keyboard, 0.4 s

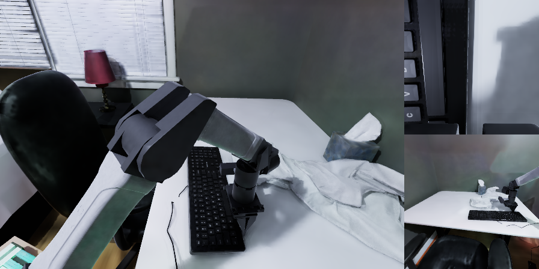R 123 495 331, 1 100 1, 99 -1 10, 0. Camera 507, 1 51 86, 100 -3 0

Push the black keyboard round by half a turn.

> a28 r1 s6 k1 e4 j1
